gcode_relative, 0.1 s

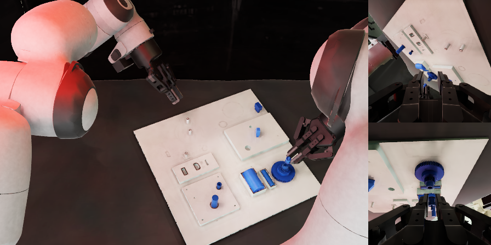R 402 -351 86, -27 64 -72, -93 -37 2, 12. L 572 -51 133, -59 -54 -60, 80 -29 -53, 24. Camera -128 -50 961, 59 -2 -81, -4 -100 0

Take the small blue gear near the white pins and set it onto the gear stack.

T1 G91 G1 X0.0 Y0.0 Z0.0 A0.1 B-0.1 C-0.2 S0.1
T2 G91 G1 X0.2 Y0.7 Z-0.9 A0.0 B0.0 C0.0 S24.0
